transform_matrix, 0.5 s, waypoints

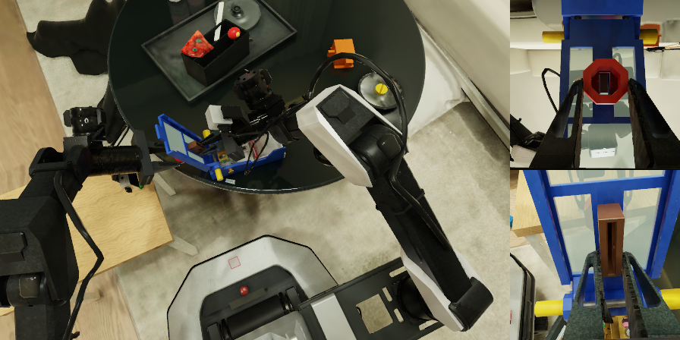R 462 -37 103, 9 93 -36, 99 -12 -6, 14. L 468 27 111, -7 -87 -49, 100 -8 0, 34. Camera 157 -33 742, 31 -13 -94, -39 -92 0
right matrix: 0.103 0.990 0.093 0.462 0.353 -0.124 0.927 -0.037 0.930 -0.063 -0.362 0.103; gripper: 0.014
left matrix: 0.043 0.997 -0.071 0.468 0.488 -0.083 -0.869 0.027 -0.872 0.003 -0.490 0.111; gripper: 0.034

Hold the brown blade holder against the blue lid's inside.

right matrix: 0.103 0.990 0.093 0.461 0.353 -0.124 0.927 -0.038 0.930 -0.062 -0.362 0.103; gripper: 0.000
left matrix: 0.036 0.997 -0.068 0.469 0.487 -0.077 -0.870 0.026 -0.873 -0.002 -0.489 0.110; gripper: 0.021
